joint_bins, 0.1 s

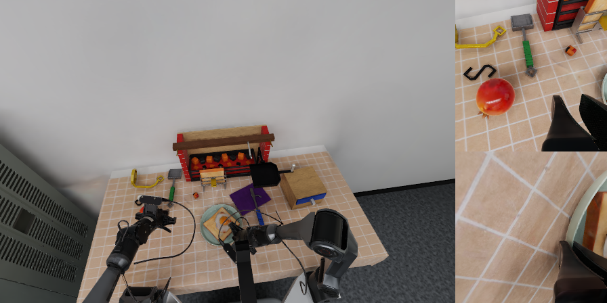R joints 61 101 -40 -35 17 -34, 188 -23 22, 31 27 -91, 71 58 41, 3. L joints -5 60 -30 -15 22 19, 273 249 155, 66 -16 -74, -24 -97 -1, 23. Camera -121 14 939, 65 -4 -76, -10 -99 -3

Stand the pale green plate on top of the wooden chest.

128 128 127 126 128 130 0 128 128 128 128 128 128 63
